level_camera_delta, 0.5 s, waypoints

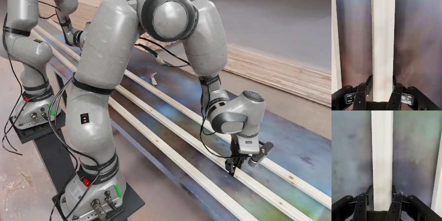R 275 742 621, 0 100 0, -75 0 -66, 44. L -437 743 1432, 0 100 0, 75 0 66, 45. Camera 756, 0 59 81, 100 0 0

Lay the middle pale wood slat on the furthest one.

R499491500500500501456 L500491501499500500455
